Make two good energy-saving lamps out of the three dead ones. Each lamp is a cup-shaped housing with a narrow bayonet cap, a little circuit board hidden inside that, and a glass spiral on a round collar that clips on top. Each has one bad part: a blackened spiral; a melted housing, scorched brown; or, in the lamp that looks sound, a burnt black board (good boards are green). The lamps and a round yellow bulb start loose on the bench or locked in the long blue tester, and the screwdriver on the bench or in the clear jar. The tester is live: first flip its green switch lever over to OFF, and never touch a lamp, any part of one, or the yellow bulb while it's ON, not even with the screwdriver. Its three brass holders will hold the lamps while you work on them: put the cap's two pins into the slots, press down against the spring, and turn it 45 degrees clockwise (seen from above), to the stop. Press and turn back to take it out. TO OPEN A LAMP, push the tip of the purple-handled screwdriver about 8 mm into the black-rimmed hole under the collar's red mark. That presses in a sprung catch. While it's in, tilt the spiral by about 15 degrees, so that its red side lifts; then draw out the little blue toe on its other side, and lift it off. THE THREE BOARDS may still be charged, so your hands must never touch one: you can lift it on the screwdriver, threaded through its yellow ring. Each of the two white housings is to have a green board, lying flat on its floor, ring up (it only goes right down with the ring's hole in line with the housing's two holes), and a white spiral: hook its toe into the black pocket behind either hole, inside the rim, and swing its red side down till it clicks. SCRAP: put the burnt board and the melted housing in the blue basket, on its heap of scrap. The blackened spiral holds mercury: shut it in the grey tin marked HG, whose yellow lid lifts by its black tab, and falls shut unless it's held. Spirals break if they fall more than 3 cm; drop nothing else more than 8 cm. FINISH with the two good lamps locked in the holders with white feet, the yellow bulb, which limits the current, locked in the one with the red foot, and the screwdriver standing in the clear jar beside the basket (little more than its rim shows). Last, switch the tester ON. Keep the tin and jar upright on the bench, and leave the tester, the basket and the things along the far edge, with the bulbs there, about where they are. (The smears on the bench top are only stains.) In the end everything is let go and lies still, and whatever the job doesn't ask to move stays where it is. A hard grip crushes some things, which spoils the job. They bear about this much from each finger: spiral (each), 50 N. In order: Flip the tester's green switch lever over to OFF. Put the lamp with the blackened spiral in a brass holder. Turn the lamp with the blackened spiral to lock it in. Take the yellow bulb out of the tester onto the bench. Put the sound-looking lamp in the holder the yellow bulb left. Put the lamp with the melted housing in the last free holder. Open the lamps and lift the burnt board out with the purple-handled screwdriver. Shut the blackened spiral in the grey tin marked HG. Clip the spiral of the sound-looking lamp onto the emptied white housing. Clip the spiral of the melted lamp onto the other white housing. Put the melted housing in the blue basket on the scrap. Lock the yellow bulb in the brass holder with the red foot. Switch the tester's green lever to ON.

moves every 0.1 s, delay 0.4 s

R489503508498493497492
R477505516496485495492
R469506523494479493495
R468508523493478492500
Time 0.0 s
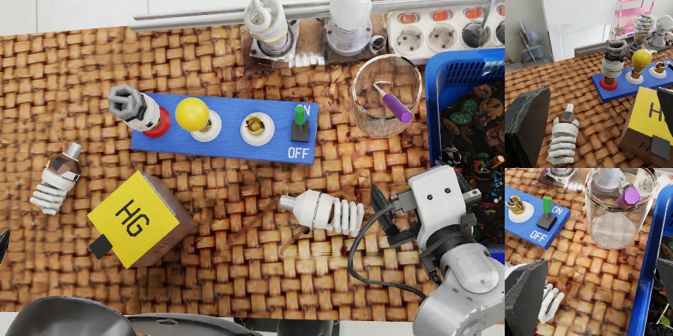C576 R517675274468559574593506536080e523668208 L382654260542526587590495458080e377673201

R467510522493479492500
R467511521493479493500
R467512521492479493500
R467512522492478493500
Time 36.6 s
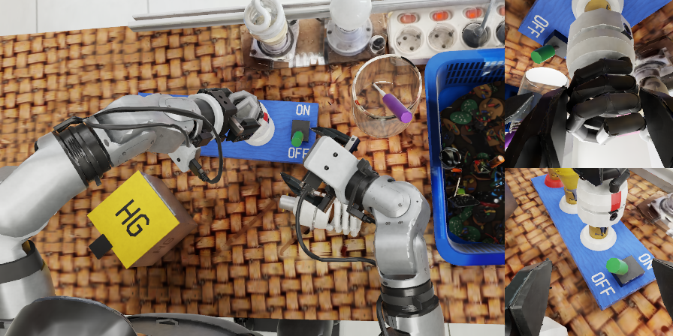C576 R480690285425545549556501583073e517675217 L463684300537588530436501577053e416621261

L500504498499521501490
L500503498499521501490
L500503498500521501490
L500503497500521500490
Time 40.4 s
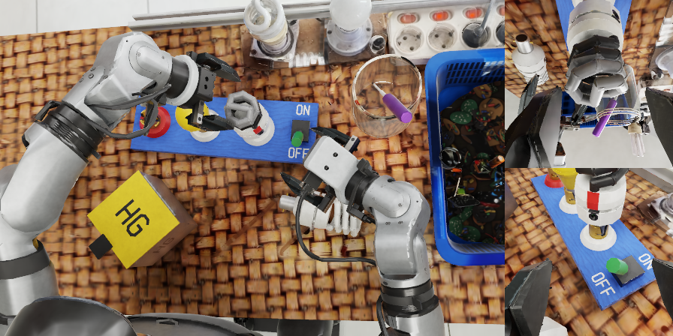C576 R480690285425545549556501583073e517675217 L460674300548588495511500599062e416623262

L484510498498484504500
L484509498498484505500
L485509497498485504500
L486509498498486504500
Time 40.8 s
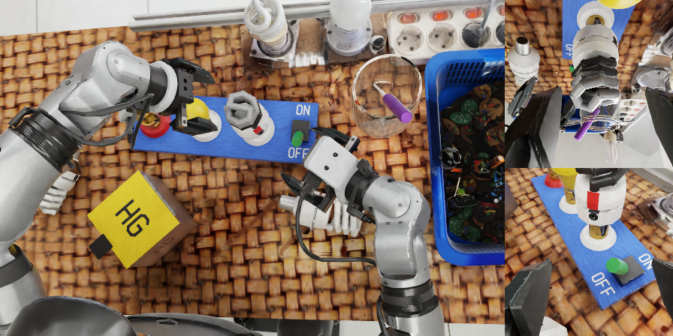C576 R480690285425545549556501583073e517675217 L454673299545589501493502600062e412618260

L487509498498487503500
L488508498498489503500
L489507498498490503500
L490506498498491503500
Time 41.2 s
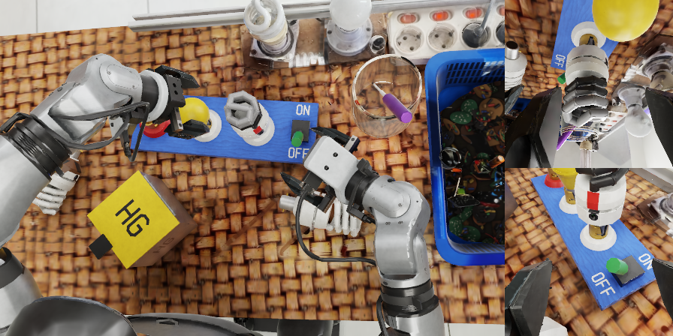C576 R480690285425545549556501583073e517675217 L449676299540591509473502596062e409616258

L491506498498491503500
L491505499498492503500
L492505499499493502500
L493505499499494502500e495503501
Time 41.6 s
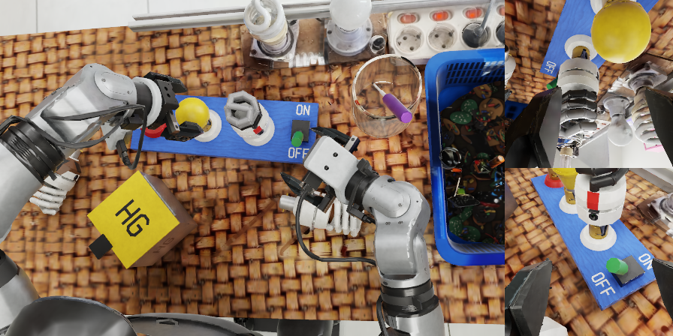C576 R480690285425545549556501583073e517675217 L445678299536593513460503592062e407616258

L494504498499495502500
L496504498499496502500
L496504498499496502500
L496505498499495501500
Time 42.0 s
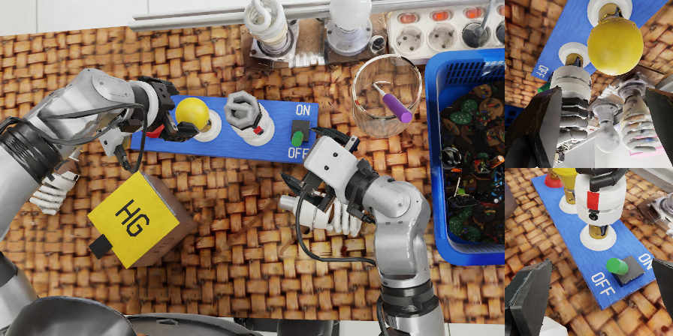C576 R480690285425545549556501583073e517675217 L442679299532593515452502588062e407616257

L495505498498495501500
L495505498498495501500
L495505498498495501500
L495505498499495502500
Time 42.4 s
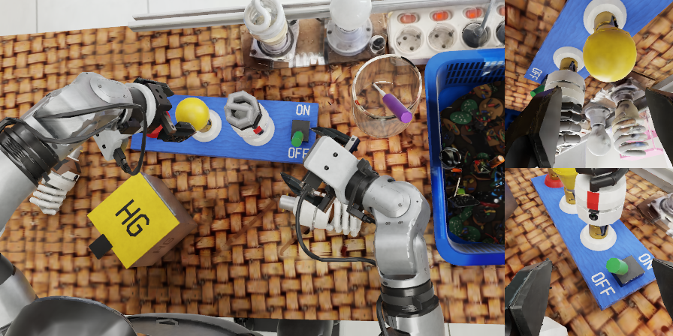C576 R480690285425545549556501583073e517675217 L441679299530594517448501585062e406616257

L494506498498495502500
L494506497498495502500
L495505498498496501500
L496505498499497501500
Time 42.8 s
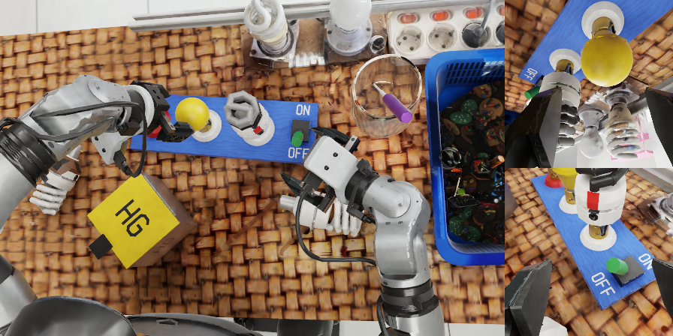C576 R480690285425545549556501583073e517675217 L439680299528594518442501582062e405616257

L497504498
L498504498
L499504498
L499503498
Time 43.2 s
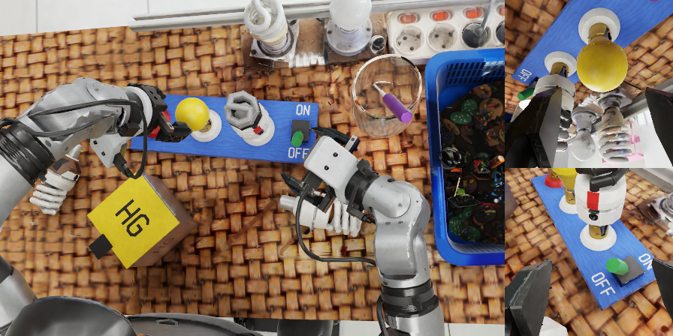C576 R480690285425545549556501583073e517675217 L438680299526595519438501578062e405616257

L499503498
L499502499
hold
hold
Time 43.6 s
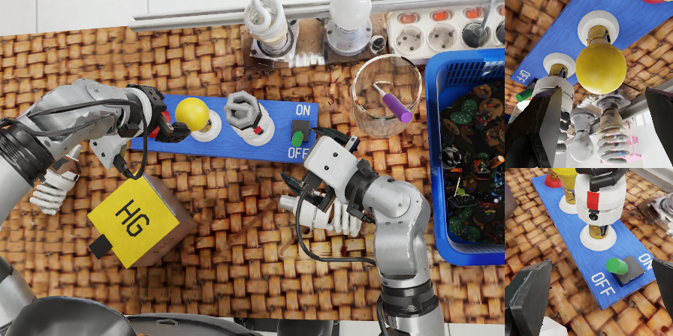C576 R480690285425545549556501583073e517675217 L438681299525595519437501578062e405616257

hold
hold
L501504501
L502507502
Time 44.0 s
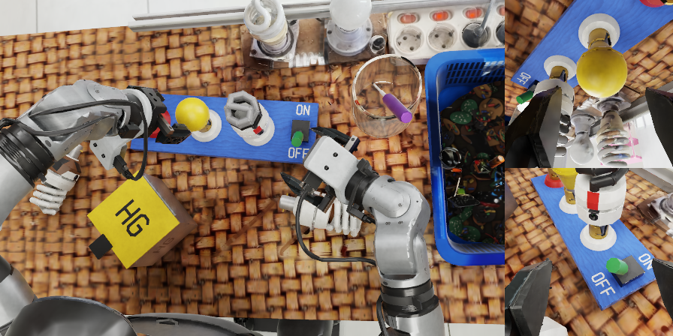C576 R480690285425545549556501583073e517675217 L437682298525595519437501578062e405616257

L504509503
L504509505
L504509505
L504509505
L503505504
L503505504
